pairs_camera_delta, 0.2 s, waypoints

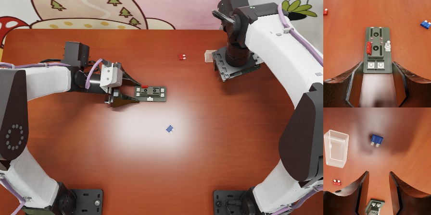R 174 -100 662, 20 19 96, 29 93 -24, 34. L -77 -47 688, 97 9 23, -2 96 -26, 48. Camera 675, 0 -24 -97

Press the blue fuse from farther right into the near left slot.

R: position x=+34 y=-8 z=+1 rotation rx=-1.6 ry=-5.9 rz=+11.2 grip=-1 | L: position x=+0 y=+0 z=+0 grip=-10
